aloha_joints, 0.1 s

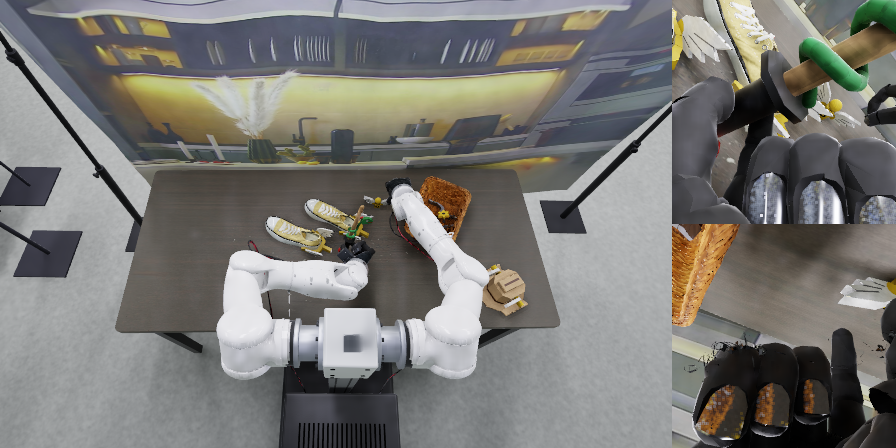R joints -42 -63 33 -60 -52 15 28, 632 -200 90, 1 31 -95, -96 26 8, 27, tips 2 -138 202, 4 -170 195, 2 -128 109, 15 -127 98, 24 -125 89. L joints 38 -75 12 -97 109 -27 -61, 421 -19 109, 63 65 -43, 58 -76 -30, 19, tips -10 145 189, -4 166 184, -18 123 105, -6 123 92, 0 126 80. Camera -151 42 1347, 47 -2 -88, 0 -100 2
[0.671, -1.302, 0.212, -1.692, 1.894, -0.473, -1.064, 0.21, -0.010, 0.145, 0.189, -0.004, 0.166, 0.184, -0.018, 0.123, 0.105, -0.006, 0.123, 0.092, 0.000, 0.126, 0.080, -0.740, -1.093, 0.575, -1.044, -0.907, 0.261, 0.480, 0.30, 0.002, -0.138, 0.202, 0.004, -0.170, 0.195, 0.002, -0.128, 0.109, 0.015, -0.127, 0.098, 0.024, -0.125, 0.089]

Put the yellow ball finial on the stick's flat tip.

[0.671, -1.302, 0.212, -1.692, 1.894, -0.473, -1.064, 0.00, -0.010, 0.145, 0.189, -0.004, 0.166, 0.184, -0.018, 0.123, 0.105, -0.006, 0.123, 0.092, 0.000, 0.126, 0.080, -0.734, -1.124, 0.573, -0.985, -0.915, 0.274, 0.455, 0.29, 0.002, -0.138, 0.202, 0.004, -0.170, 0.195, 0.002, -0.128, 0.109, 0.015, -0.127, 0.098, 0.024, -0.125, 0.089]
